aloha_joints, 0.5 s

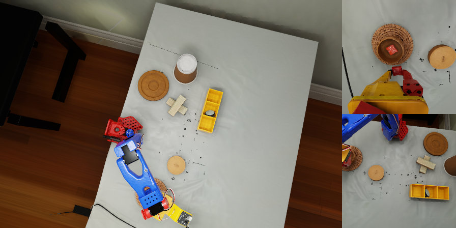R joints 49 9 2 73 126, 152 -165 69, 8 -8 -99, 26 96 -6, 19. Camera 136 -7 800, -4 13 -99, 97 26 0
[0.848, 0.160, 0.028, 1.267, 2.207, 0.17]

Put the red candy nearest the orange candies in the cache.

[1.018, 0.140, 0.253, 1.097, 2.214, 0.05]
